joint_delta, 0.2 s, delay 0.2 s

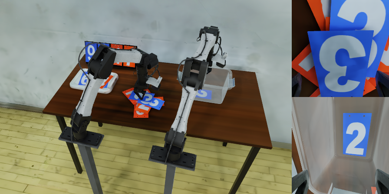R joints -9 132 143 -87 0 79, 479 -306 188, 24 -3 -97, -97 -3 -24, 86. L joints -31 123 98 -63 3 61, 356 4 49, 1 -6 -100, -100 4 -1, 97. Camera -619 -273 943, 71 19 -68, 26 -97 0

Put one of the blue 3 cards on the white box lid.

R500500500500500500499 L499506458540507499499
